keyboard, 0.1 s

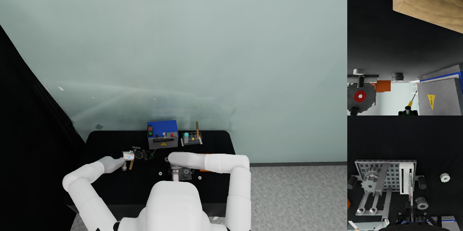R 30 1090 534, -2 96 27, -100 -1 -5, 3. L -134 1094 634, 84 45 30, -33 0 94, 19. Camera 1194, 2 73 69, 100 -2 0

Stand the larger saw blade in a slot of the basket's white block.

R> f5 x3 L> x19
